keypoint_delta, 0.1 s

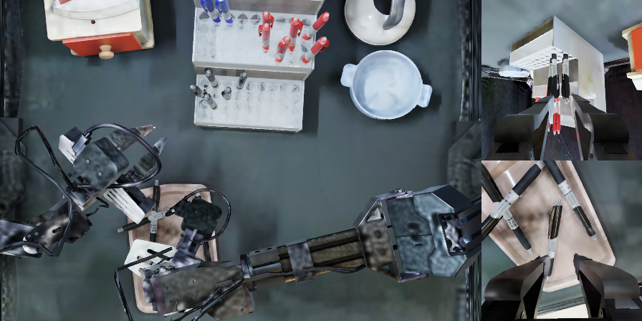R -94 786 -155, -4 100 -3, 91 2 -41, 26. L -121 688 50, 60 51 62, -72 0 70, 16. Camera 852, 1 100 2, 100 -1 0

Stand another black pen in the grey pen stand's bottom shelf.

R494505507491499495495499484 L500500500503500497496500504
